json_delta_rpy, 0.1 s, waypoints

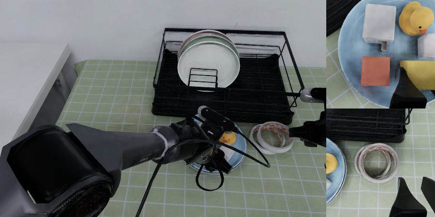R 373 -296 102, 51 -2 -86, -6 -100 -1, 30. L 368 -60 36, 38 -27 -89, -67 -74 -6, 31. Camera 21 35 615, 66 2 -75, -1 -100 -4

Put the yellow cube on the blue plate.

{"right": {"position": {"x": 0.4, "y": 0.5, "z": 0.1}, "rotation": {"roll": 0.0, "pitch": 0.2, "yaw": 0.0}}, "left": {"position": {"x": 1.3, "y": 0.8, "z": -0.8}, "rotation": {"roll": 0.1, "pitch": 0.0, "yaw": -0.3}, "grip": 0.00}}
